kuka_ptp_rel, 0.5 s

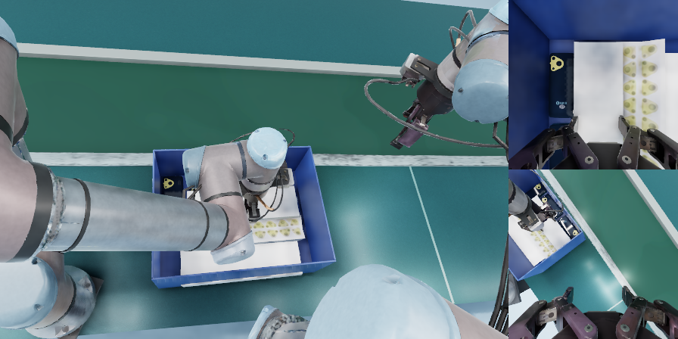R joints 75 -89 92 -93 -89 91, 519 -304 308, 1 0 -100, 97 -26 0, 87. L joints 30 -78 123 -136 -90 189, 349 -30 39, 0 0 -100, -92 -38 0, 74. Camera 22 -3 862, 47 -2 -88, 26 -95 16

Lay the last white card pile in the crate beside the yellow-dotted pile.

R: GRIP(87.4)
L: PTP_REL {A1 0.02, A2 -0.68, A3 -0.41, A4 1.17, A5 0.00, A6 0.02}
L: GRIP(87.6)
